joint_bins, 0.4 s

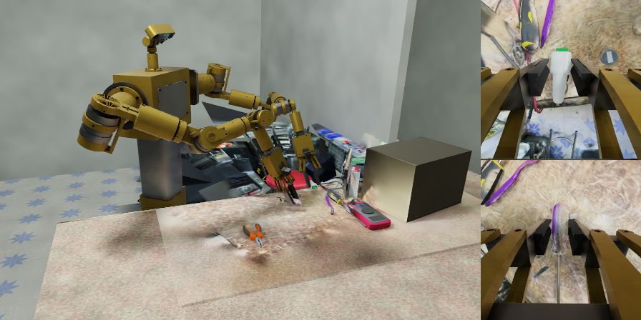R joints -27 106 53 -41 9 80 70, 545 35 49, 43 11 -89, -25 -94 -24, 25. L joints 16 54 -7 -88 -63 65 -8, 596 232 45, 37 -29 -89, -85 -49 -19, 31. Camera 836 -1417 755, -32 88 -34, 94 34 0

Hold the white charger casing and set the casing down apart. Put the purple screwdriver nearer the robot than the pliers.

133 115 110 120 163 128 93 0 128 128 128 128 128 128 128 0
